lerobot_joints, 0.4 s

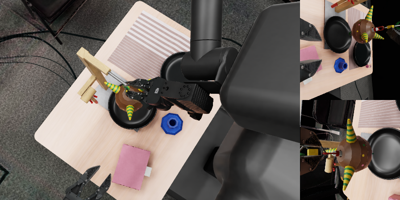R joints 103 -156 -57 -135 85 24 96, 312 33 320, 70 13 -70, -21 98 -3, 19. L joints -92 81 -148 -88 38 -43 -42, 248 293 253, -2 -81 -58, -100 2 -1, 39. Camera 162 154 1058, 12 -17 -98, -83 -56 0
{"right_j1.pos": 102.6, "right_j2.pos": -156.4, "right_j3.pos": -56.6, "right_j4.pos": -134.9, "right_j5.pos": 84.6, "right_j6.pos": 24.1, "right_j7.pos": 95.5, "right_grip.pos": 18, "left_j1.pos": -92.0, "left_j2.pos": 80.7, "left_j3.pos": -147.6, "left_j4.pos": -87.6, "left_j5.pos": 38.2, "left_j6.pos": -42.8, "left_j7.pos": -41.9, "left_grip.pos": 37}

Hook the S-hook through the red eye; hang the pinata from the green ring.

{"right_j1.pos": 103.2, "right_j2.pos": -157.1, "right_j3.pos": -56.3, "right_j4.pos": -134.1, "right_j5.pos": 84.9, "right_j6.pos": 24.4, "right_j7.pos": 95.4, "right_grip.pos": 0, "left_j1.pos": -92.0, "left_j2.pos": 80.7, "left_j3.pos": -147.6, "left_j4.pos": -87.6, "left_j5.pos": 38.2, "left_j6.pos": -42.8, "left_j7.pos": -41.9, "left_grip.pos": 37}
